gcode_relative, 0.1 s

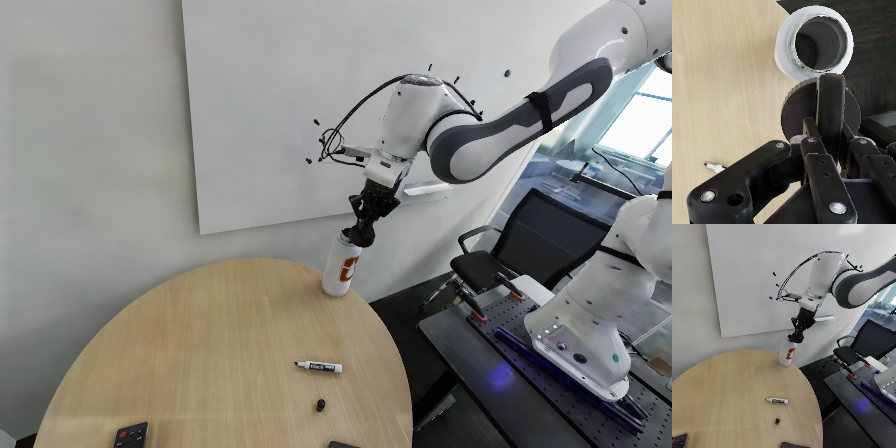R 405 373 315, 13 -7 -99, -19 -98 5, 17. Camera -10 800 671, 66 -53 -54, -50 -84 21

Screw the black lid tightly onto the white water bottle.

G91 G1 X4.1 Y-3.5 Z-0.7 A0.5 B0.0 C-1.5 S0.0
